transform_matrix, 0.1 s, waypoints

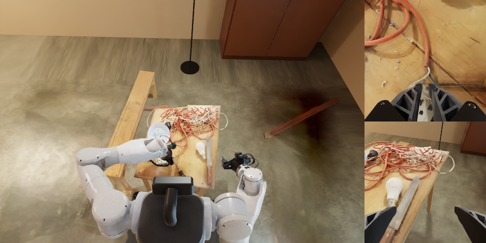R 351 -296 166, 77 22 -60, 29 -96 1, 82. L 395 38 39, 19 -29 -94, -84 -54 0, 10. Camera -114 -18 1222, 55 -1 -84, 1 -100 2
right matrix: 0.574 0.285 0.768 0.351 0.178 -0.958 0.223 -0.296 0.799 0.009 -0.601 0.166; gripper: 0.082
left matrix: 0.506 -0.841 0.189 0.395 -0.790 -0.541 -0.289 0.038 0.345 -0.003 -0.938 0.039; gripper: 0.010

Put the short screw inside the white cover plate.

left matrix: 0.508 -0.840 0.190 0.396 -0.790 -0.542 -0.287 0.038 0.344 -0.005 -0.939 0.035; gripper: 0.009
